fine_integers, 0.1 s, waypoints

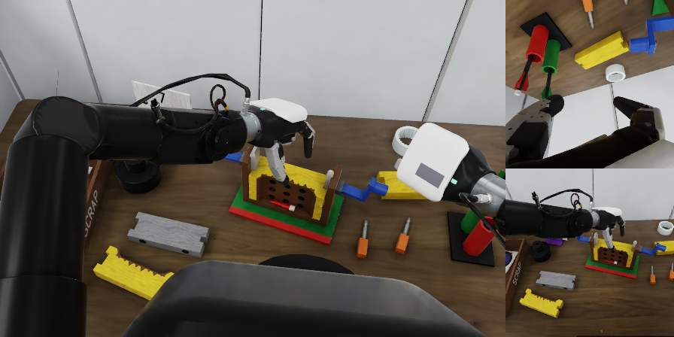R 437 -247 235, 52 -34 -78, 55 84 1, 56, tips -5 102 187, -5 177 181, -14 122 115, -33 124 111, -52 128 109. L 526 -40 147, -24 -36 -90, 81 -59 2, 61, tips 9 101 185, 8 180 179, 17 123 114, 36 124 110, 55 128 108. Camera -3 21 815, 61 2 -79, 4 -100 0
43693,-24748,23494,7173,23809,-2370,5636,-545,10155,18661,-467,17700,18110,-1414,12209,11467,-3331,12413,11127,-5214,12765,10898,52553,-3986,14658,25536,12925,-5713,6071,950,10061,18453,781,18009,17885,1713,12345,11423,3555,12387,11010,5493,12768,10777

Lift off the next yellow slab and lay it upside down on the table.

43787,-24676,23397,7189,23793,-2392,6163,-546,10175,18659,-469,17553,18090,-1410,12211,11453,-3329,12413,11120,-5214,12765,10898,52759,-5085,14456,25337,13147,-5942,6751,952,10184,18437,781,17916,17878,1712,12345,11419,3555,12388,11010,5493,12768,10777
